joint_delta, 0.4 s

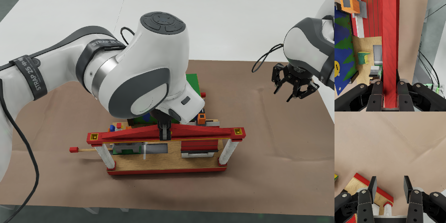R joints -18 -17 17 -122 6 106 44, 477 -387 264, 0 0 -100, -72 -70 0, 45. L joints -13 -17 -39 -113 -9 101 40, 299 9 297, 2 0 -100, -100 -7 -2, 17. Camera -2 -10 827, 57 2 -82, 4 -100 0

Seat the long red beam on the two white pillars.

R500500500500500500500501 L498501499491500510504483
